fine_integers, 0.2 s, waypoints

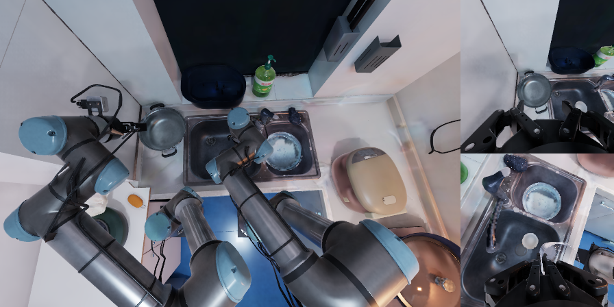R 359 -153 181, -5 -12 -99, -90 -42 10, 8. L 373 271 416, 48 0 -88, 0 -100 0, 88. Camera 106 -89 990, 27 0 -96, 1 -100 0
35869,-15301,18064,25416,-16177,345,761,37277,27075,41578,30432,-9,7718,8757

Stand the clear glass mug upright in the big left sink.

37816,-12090,14865,25050,-16729,301,11,37277,27075,41579,30432,-9,7718,8760
